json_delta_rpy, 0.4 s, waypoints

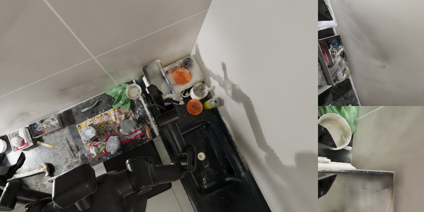R 435 -423 205, 71 9 -70, 13 -99 0, 46. L 375 452 292, 77 -27 -58, -34 -94 -1, 103. Camera 134 -370 1490, 13 -5 -99, -39 -92 0

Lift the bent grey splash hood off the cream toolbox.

{"right": {"position": {"x": 17.0, "y": -19.2, "z": 5.3}, "rotation": {"roll": -0.1, "pitch": 0.4, "yaw": -0.1}, "grip": 0.39}}
